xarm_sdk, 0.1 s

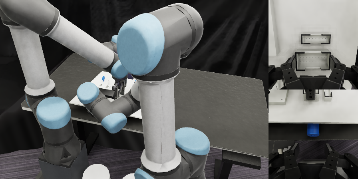R 172 117 60, 50 0 -87, -1 -100 -1, 52. L 334 120 63, -15 0 -99, -99 1 15, 64. Camera -619 -251 840, 78 24 -58, 30 -95 0
right.set_servo_cartesian([172.3, 117.0, 60.1, -179.6, -30.1, -0.9])
right.set_gripper_position(516)
left.set_servo_cartesian([333.8, 120.0, 62.6, 171.5, -0.3, -90.7])
left.set_gripper_position(637)

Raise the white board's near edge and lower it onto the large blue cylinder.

right.set_servo_cartesian([172.3, 116.9, 60.1, -179.5, -30.2, -0.9])
right.set_gripper_position(517)
left.set_servo_cartesian([331.4, 121.2, 57.9, 171.6, 0.2, -90.7])
left.set_gripper_position(237)
